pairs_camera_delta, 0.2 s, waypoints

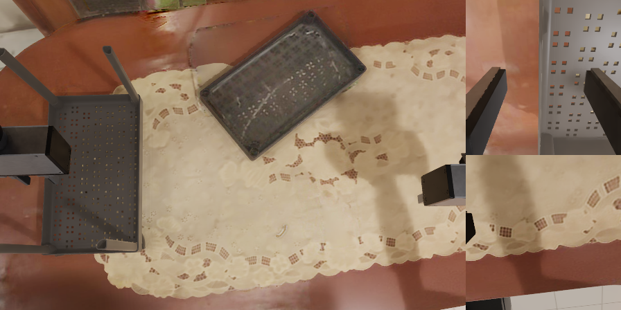R 348 69 745, 1 23 97, 100 -1 0, 82. L -323 40 781, -1 36 93, 100 -3 2, 40. Camera 872, 1 -21 -98

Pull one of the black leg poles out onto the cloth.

R: position x=-1 y=-2 z=-2 | L: position x=-1 y=+4 z=+9 rotation rx=+0.4 ry=-0.1 rz=+0.0 grip=-6
